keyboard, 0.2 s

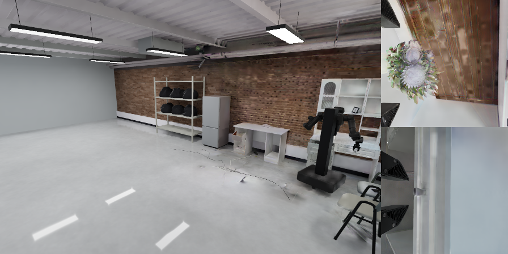R 2894 1166 3111, 43 76 48, 75 0 -66, 40. L 2647 772 3686, 93 27 25, 25 2 -97, 108. Camera 1109, 0 23 97, 100 0 0

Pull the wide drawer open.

R> d10 f16 w13 i1 l1 x1
